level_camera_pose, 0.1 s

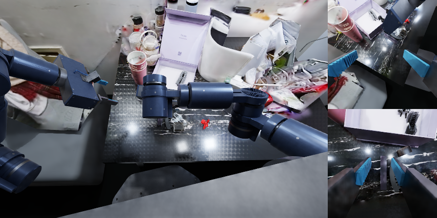R -3 611 375, 6 93 37, 99 0 -15, 38. L -187 457 316, 50 82 28, 50 0 -87, 91. Base. Head -12 62. Camera 705, 1 88 48, 100 -2 0
R499653344506593537599500485038 L453614329550582528550500413091 B500500500 E500500

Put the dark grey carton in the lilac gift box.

R499654344505592538599500485037
